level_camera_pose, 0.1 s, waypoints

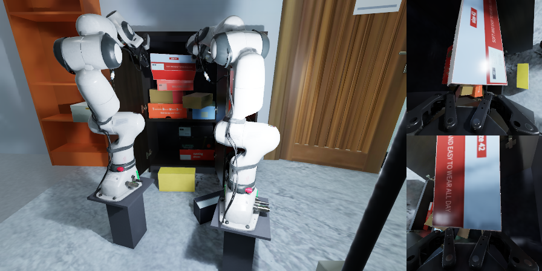R -47 -16 1407, -38 50 77, -7 -85 52, 57. L -360 -28 1356, 36 69 63, 12 63 -77, 57. Camera 921, 0 33 94, 100 -1 0
R488496602462550577493415552057 L410493589536569563512563423057

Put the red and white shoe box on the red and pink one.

R475485610454542578493411544056 L420484601540565565511567427056
